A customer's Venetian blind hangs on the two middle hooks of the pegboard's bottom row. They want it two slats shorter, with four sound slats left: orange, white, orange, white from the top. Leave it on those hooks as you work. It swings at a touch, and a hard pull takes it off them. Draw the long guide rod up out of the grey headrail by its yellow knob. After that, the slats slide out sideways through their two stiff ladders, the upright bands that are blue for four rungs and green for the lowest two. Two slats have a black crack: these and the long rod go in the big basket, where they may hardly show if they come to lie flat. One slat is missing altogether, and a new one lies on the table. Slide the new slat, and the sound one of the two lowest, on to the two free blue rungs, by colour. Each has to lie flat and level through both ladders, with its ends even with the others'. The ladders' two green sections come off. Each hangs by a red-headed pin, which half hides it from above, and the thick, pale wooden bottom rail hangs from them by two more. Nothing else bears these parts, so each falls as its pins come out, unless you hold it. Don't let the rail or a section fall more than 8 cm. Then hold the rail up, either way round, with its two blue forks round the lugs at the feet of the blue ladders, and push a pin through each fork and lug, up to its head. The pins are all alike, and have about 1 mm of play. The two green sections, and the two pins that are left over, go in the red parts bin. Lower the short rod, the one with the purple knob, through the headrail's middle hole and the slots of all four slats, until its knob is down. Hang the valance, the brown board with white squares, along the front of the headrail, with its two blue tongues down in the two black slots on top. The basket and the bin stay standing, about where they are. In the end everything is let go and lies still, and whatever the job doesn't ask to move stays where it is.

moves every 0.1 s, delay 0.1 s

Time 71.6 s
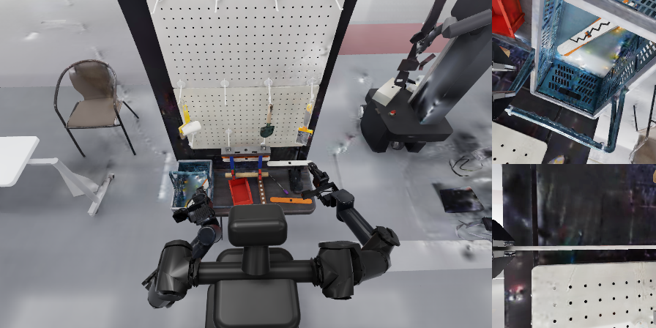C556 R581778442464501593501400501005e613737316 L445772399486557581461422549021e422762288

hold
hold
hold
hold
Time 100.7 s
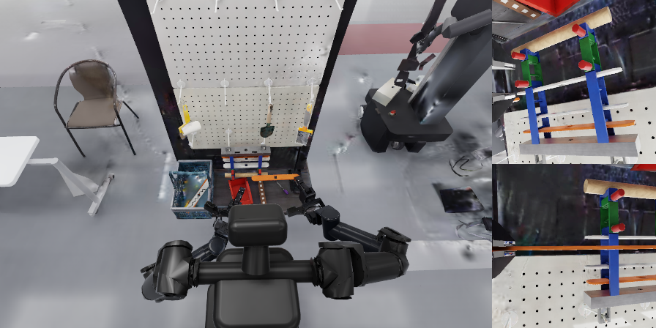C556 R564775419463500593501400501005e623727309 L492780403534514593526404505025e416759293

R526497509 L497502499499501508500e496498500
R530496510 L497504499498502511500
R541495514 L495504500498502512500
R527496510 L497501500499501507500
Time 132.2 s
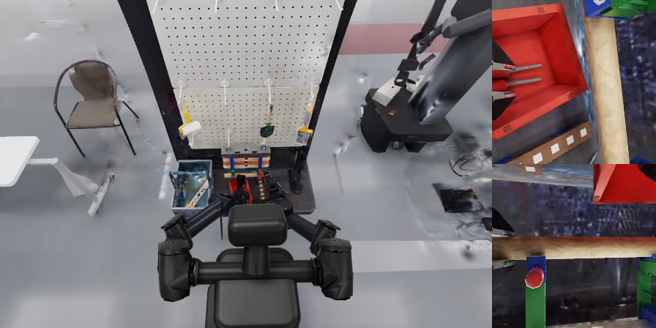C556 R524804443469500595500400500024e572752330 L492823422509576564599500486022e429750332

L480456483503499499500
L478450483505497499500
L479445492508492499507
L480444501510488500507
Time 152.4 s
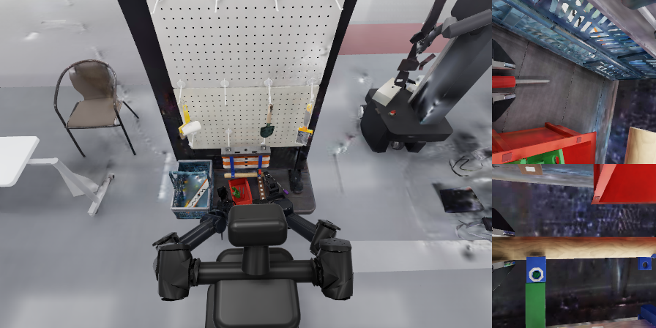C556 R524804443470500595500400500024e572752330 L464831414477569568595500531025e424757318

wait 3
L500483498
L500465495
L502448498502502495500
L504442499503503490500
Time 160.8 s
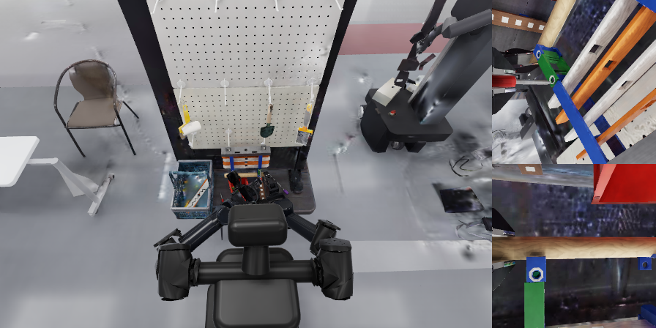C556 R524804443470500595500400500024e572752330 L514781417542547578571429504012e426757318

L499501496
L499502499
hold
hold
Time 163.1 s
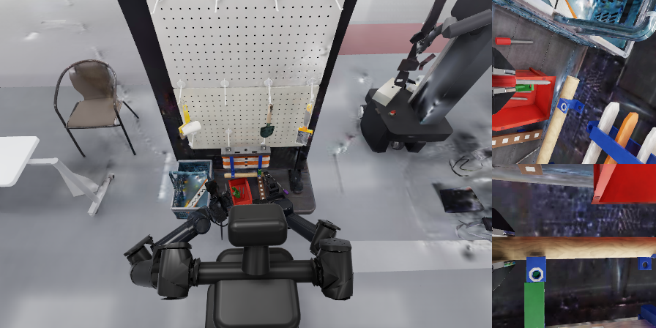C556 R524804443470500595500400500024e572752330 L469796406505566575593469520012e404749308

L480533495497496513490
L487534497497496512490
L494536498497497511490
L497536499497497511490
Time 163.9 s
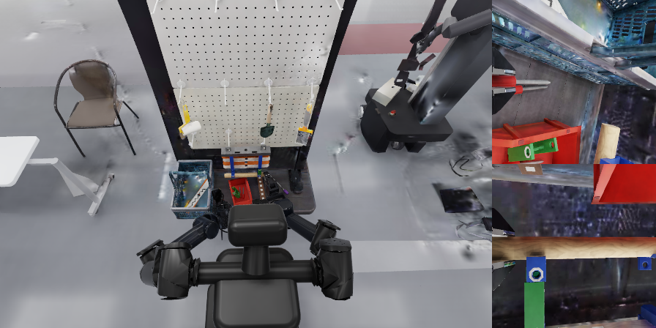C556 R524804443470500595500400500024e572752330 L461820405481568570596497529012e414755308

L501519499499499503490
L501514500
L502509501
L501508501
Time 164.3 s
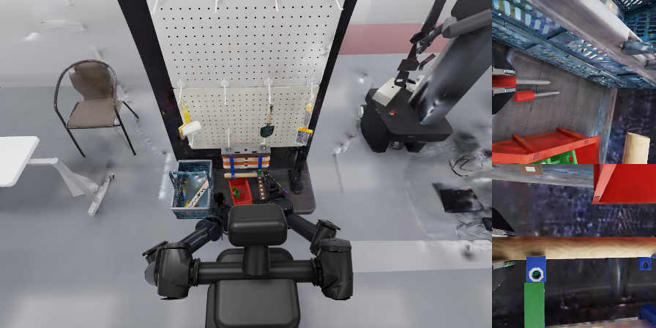C556 R524804443470500595500400500024e572752330 L461827404478569570595500530012e417757309

L501507501
L501507500
L502507500
L502507500
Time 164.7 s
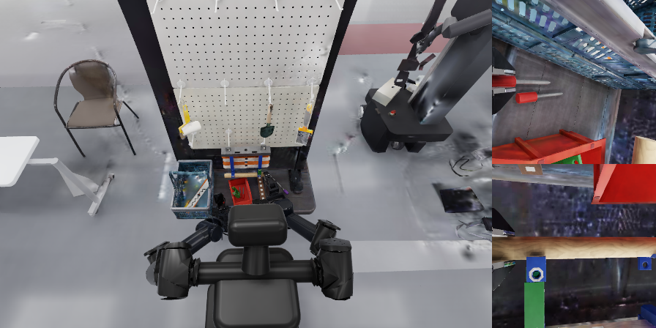C556 R524804443470500595500400500024e572752330 L461830404478568570595500530012e419758309

L502507500
L501504500499500501514
L501501500499500501514
L502499501500500500512
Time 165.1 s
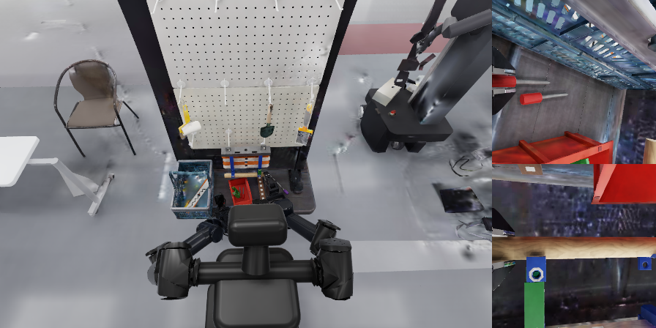C556 R524804443470500595500400500024e572752330 L461831404478569569595501530021e420758309

hold
hold
hold
hold
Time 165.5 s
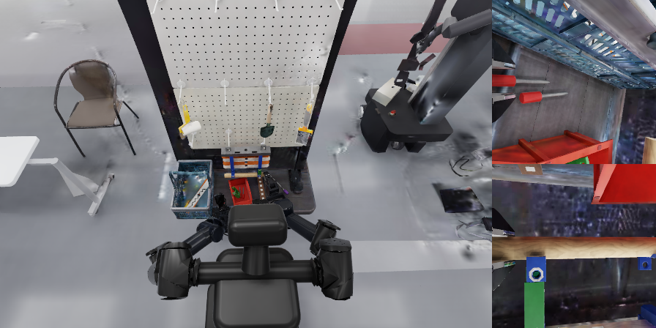C556 R524804443470500595500400500024e572752330 L461831404478569569595500530025e419758309

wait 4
L500482498
L500464495
L501448497501502500500
L503443498501504500500
L508439503503505500500
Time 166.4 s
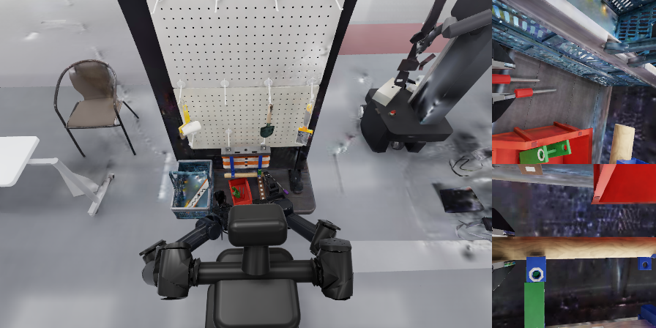C556 R524804443470500595500400500024e572752330 L463814402480569569596501528025e414755309

L511438506503506500500e489491506
L525447509503507500500e504498512
L537454513503507499500
L543472513502506499500
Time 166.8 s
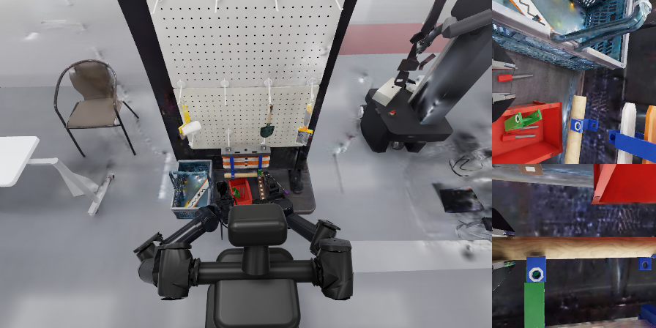C556 R524804443470500595500400500024e572752330 L472794404486568572598501519025e413753313

L540485513502505499500
L537495510501504500500
L526496507e523507506
L527496508501503500505e525507505
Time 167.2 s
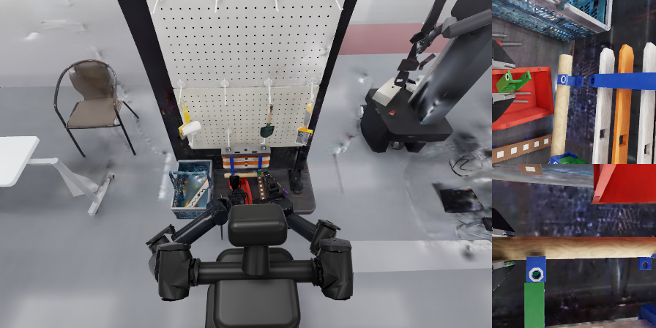C556 R524804443470500595500400500024e572752330 L486790409490566575599500513025e422755320

L531499508501503500500
L537499509501503499500
L527498507
L527498508500503500500
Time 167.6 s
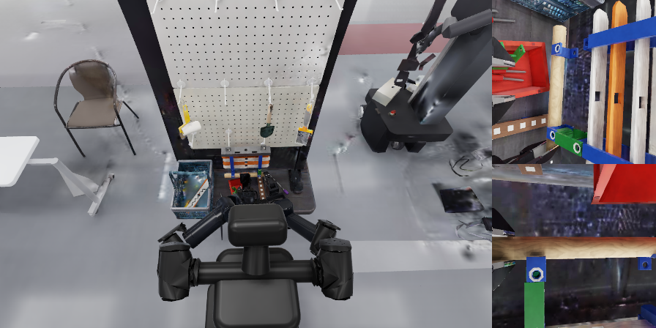C556 R524804443470500595500400500024e572752330 L498789412493565575600500510029e432756324

L531499510501503501500
L535497510501504500500
L527498507
L516500512
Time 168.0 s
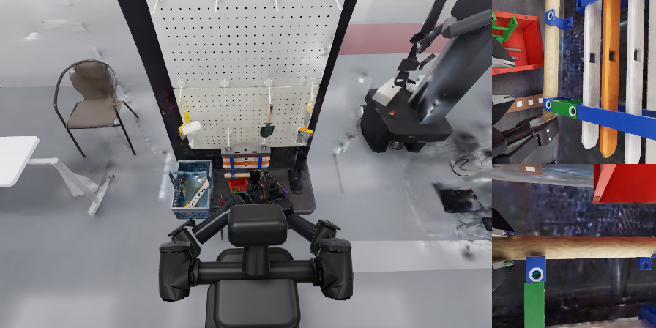C556 R524804443470500595500400500024e572752330 L509789416495565576600500506030e440755328

L511502515
L508501516501501500500
L506500513e502491514
L504501510e500490514
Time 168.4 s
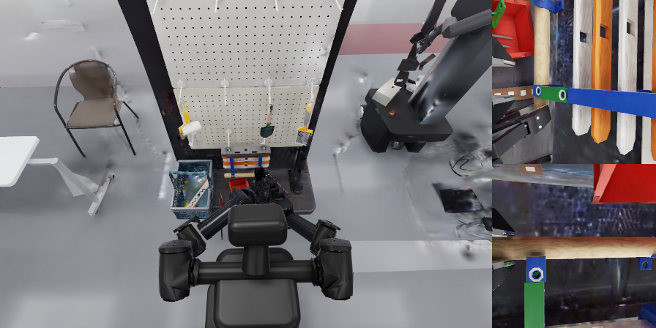C556 R524804443470500595500400500024e572752330 L513790421497565576600499505030e444753332

L502500510
L502501508
L504500507
L504500507
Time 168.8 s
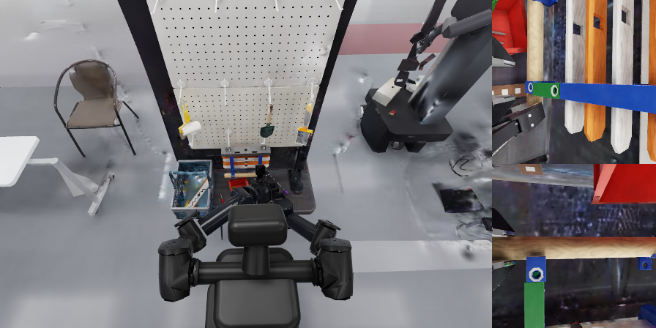C556 R524804443470500595500400500024e572752330 L514791424496564576600500504030e445750336

L503500507e499492510
L502500504e497493508
L498499503
L497500501
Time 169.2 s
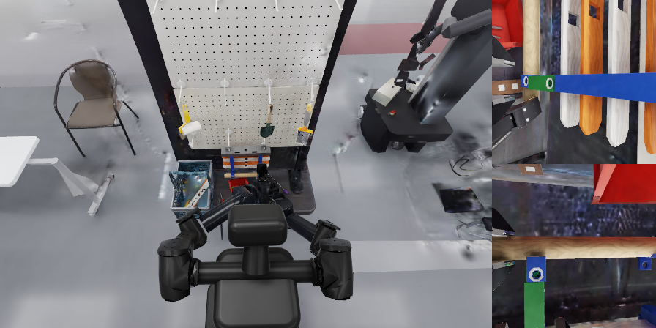C556 R524804443470500595500400500024e572752330 L515791426497564577600500504030e446748338

L498501500
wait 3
L499500510
L500500517
L501498515
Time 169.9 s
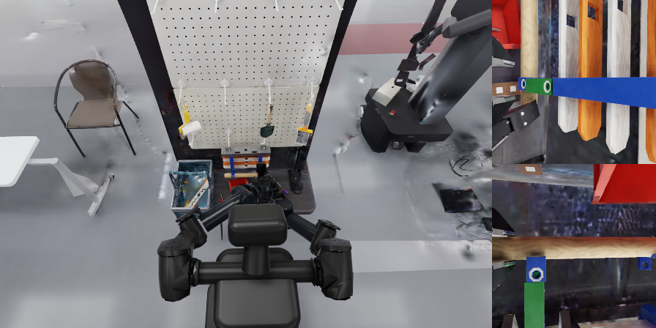C556 R524804443470500595500400500024e572752330 L514792429496564576600500505030e446747339

L503497512
L503498512e502489511
L502498512e501488512
L501497512501502501500
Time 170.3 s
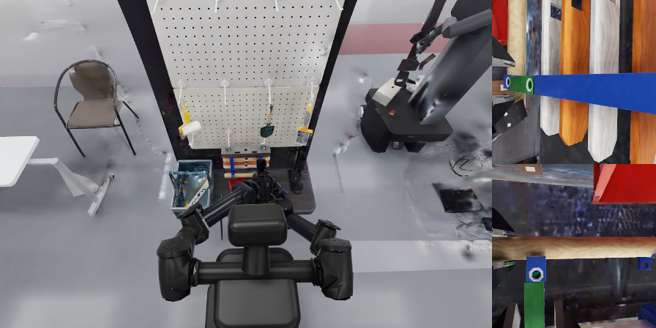C556 R524804443470500595500400500024e572752330 L515791433497565576600500505030e448745342

L500499509
L501499508
L502499507
L503499508
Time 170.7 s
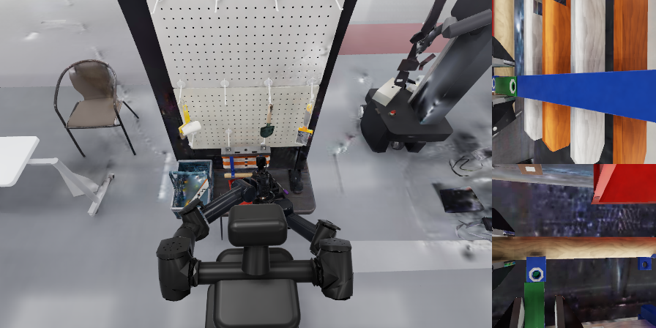C556 R524804443470500595500400500024e572752330 L515791437497564577600501503030e449742344

L502499505
L502498502500500499470e499493506
L502499500500500499470e498494505
L499498502501500501481
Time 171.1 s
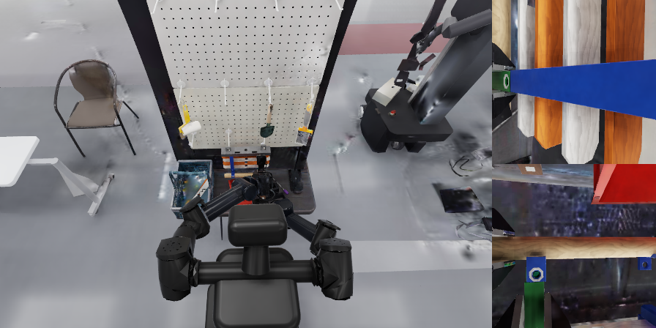C556 R524804443470500595500400500024e572752330 L516791438498564576600500503018e449741346

L499499501500500501483
L500499501500500500483
L500499501500500500483
hold
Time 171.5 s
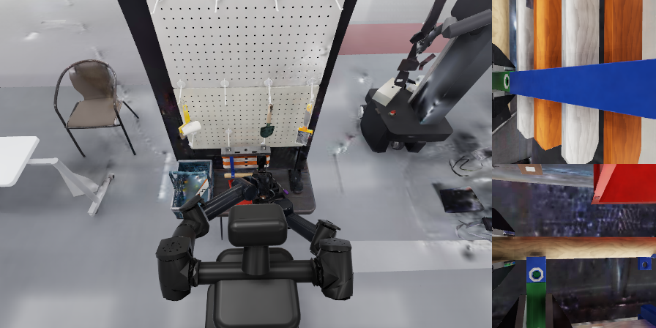C556 R524804443470500595500400500024e572752330 L515791438497565576600500503018e449740346

hold
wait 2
L492500500
L484500500
L479501498
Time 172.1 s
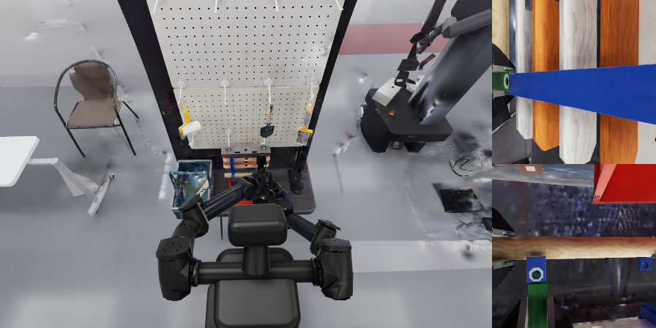C556 R524804443470500595500400500024e572752330 L513790438498564577600500503018e446740346

L478502495
L487503483
L495505472
L500506466
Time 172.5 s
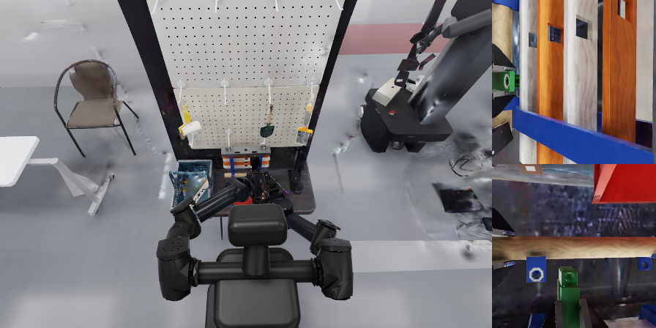C556 R524804443470500595500400500024e572752330 L508790433497564577600500504018e439742343

L499505465
L486506471496498500490
L473507478493495500490
L473505487494495500490
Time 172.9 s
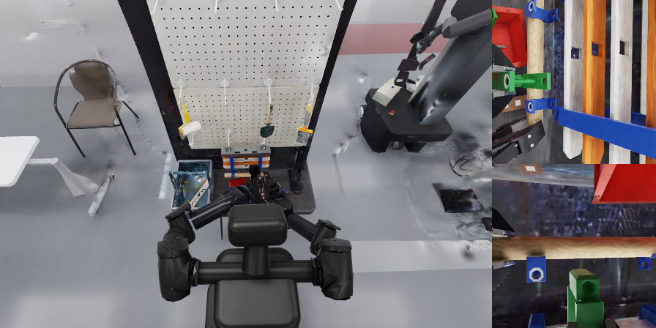C556 R524804443470500595500400500024e572752330 L503791422494567574600501507018e434745339

L477514493492495499490
L476524495488494498490
L474525498488494499490
L484529498489496499490
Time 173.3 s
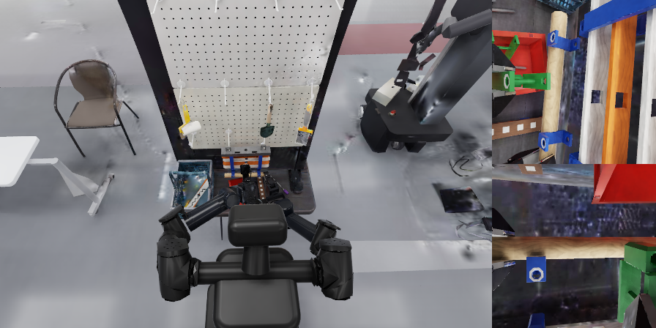C556 R524804443470500595500400500024e572752330 L493797420491577564599500515018e430746338

L494535498489497498490
L499536497489497498490
L501527497491498498490
L501520502496501499490
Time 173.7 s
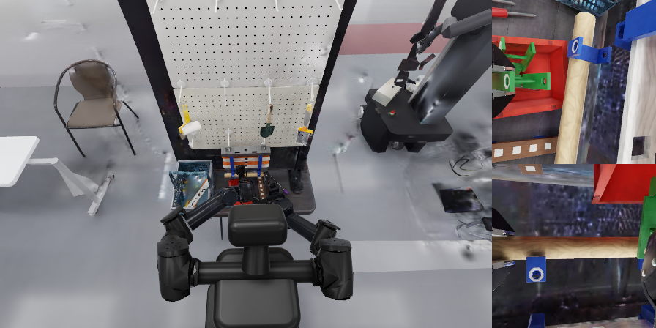C556 R524804443470500595500400500024e572752330 L491810420490585552598500519018e433746338

L501516507
L501515506500502501490
L502513504
L502510503500502501490
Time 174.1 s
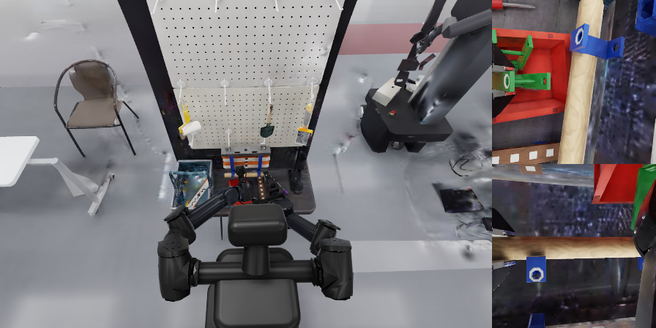C556 R524804443470500595500400500024e572752330 L491816423491585552599500517018e436746339

L502509502
L502506501
L502504502501502501490e500496504
L502503504503503501490e500495505
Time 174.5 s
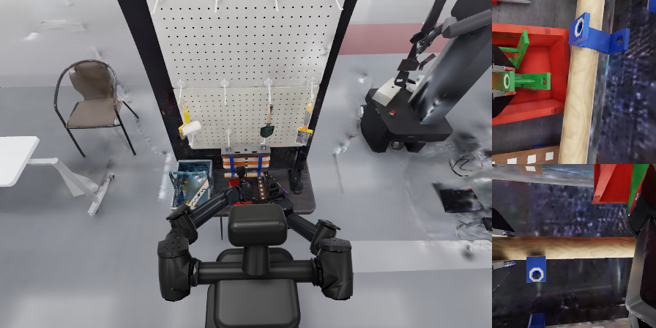C556 R524804443470500595500400500024e572752330 L492818425492584553599500515018e437745340

L501503506504503502490
L499504504502502502490
L501503500500501500514
L502501498500500500511
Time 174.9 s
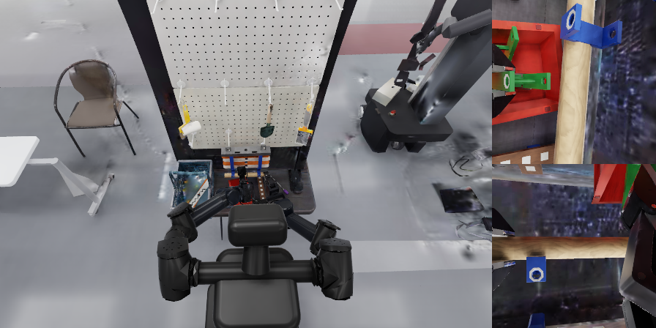C556 R524804443470500595500400500024e572752330 L491819427491582556599502513018e437744342

L501501498500500500509
L502502498
L502502497
L502502497
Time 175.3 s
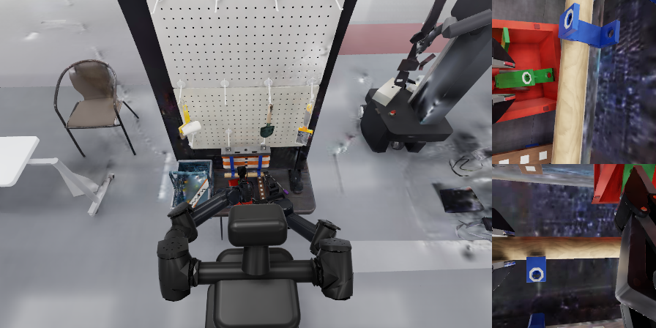C556 R524804443470500595500400500024e572752330 L491819427491582557599501513027e437744342

L501501498
hold
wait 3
L501487494
L501473488
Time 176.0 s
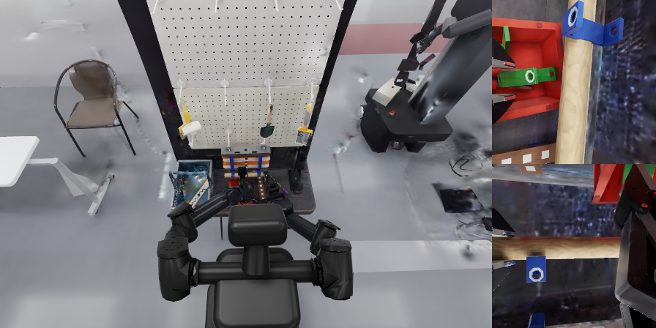C556 R524804443470500595500400500024e572752330 L492817425491582556599502513027e436744341

L500474491
L495476488
L491475481
L489473479
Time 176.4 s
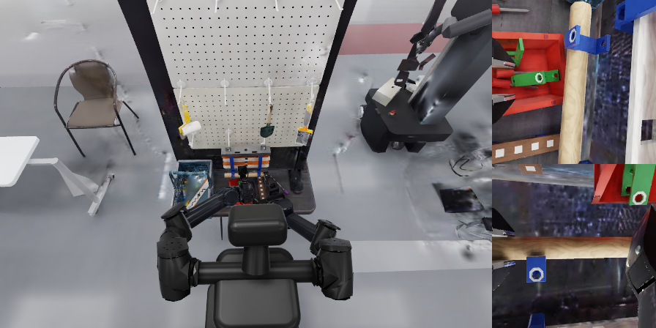C556 R524804443470500595500400500024e572752330 L491806419491582556599502513027e429744339

L482485477
L475497476
L470505473
L478503482
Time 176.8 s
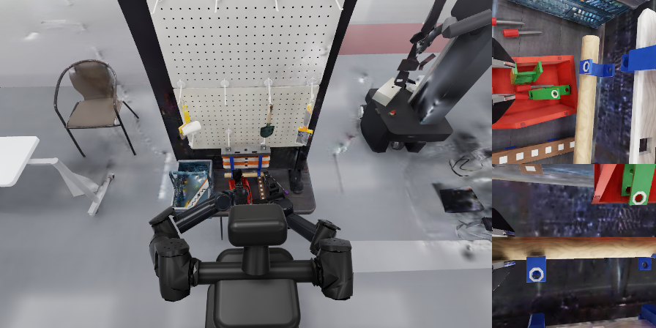C556 R524804443470500595500400500024e572752330 L484803409492582557599501512027e419745333

L480506481502498500500
L478508478505496500500
L474514470504496501500
L483511477502497501500
